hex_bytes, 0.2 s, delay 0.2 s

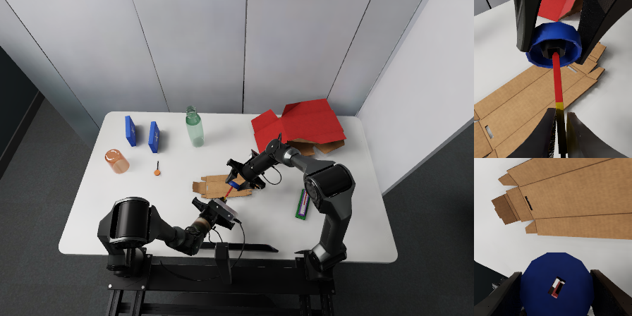R -8 880 419, -62 77 -15, 77 56 -30, 50. L -51 900 356, 41 48 77, 84 12 -53, 6. Camera 978, 0 86 51, 100 0 0

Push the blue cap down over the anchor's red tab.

7A580A85D800800800EBE800800800800800800FFF
